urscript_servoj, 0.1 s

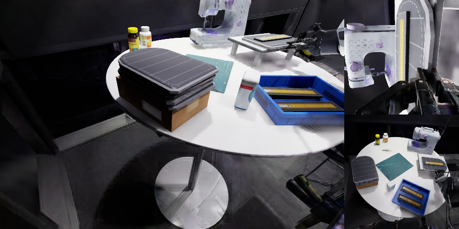R joints -43 24 14 -131 152 137 100, 609 -264 90, 94 -12 -33, -33 4 -94, 15. Camera 289 508 273, 64 -44 -63, -54 -84 4
servoj([-0.7471, 0.4110, 0.2415, -2.2803, 2.6569, 2.3886, 1.7442])
rq_move(212)

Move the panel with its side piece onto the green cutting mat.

servoj([-0.7480, 0.3938, 0.2447, -2.2802, 2.6524, 2.4029, 1.7565])
rq_move(255)
